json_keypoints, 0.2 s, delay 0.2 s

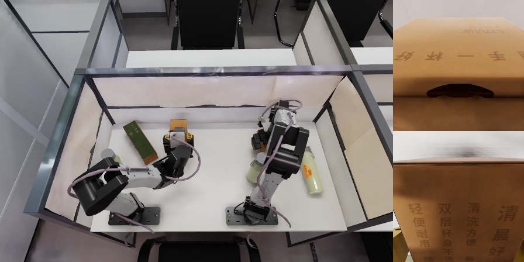R 303 -334 38, 1 0 -100, 22 -98 0, 94. L 298 56 138, 97 0 -25, 0 -100 0, 65. Camera -190 -33 992, 51 2 -86, 0 -100 -2
{"right": {"points": [301.4, -334.3, 158.1, 290.4, -278.5, 38.0, 315.0, -389.8, 38.1]}, "left": {"points": [181.7, 56.2, 168.8, 297.6, 13.0, 138.5, 297.9, 98.4, 138.1]}}

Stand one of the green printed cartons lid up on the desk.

{"right": {"points": [302.5, -336.5, 151.1, 289.9, -279.7, 31.6, 314.2, -391.1, 30.6]}, "left": {"points": [182.9, 55.8, 167.5, 298.6, 14.3, 136.1, 298.9, 96.7, 136.4]}}
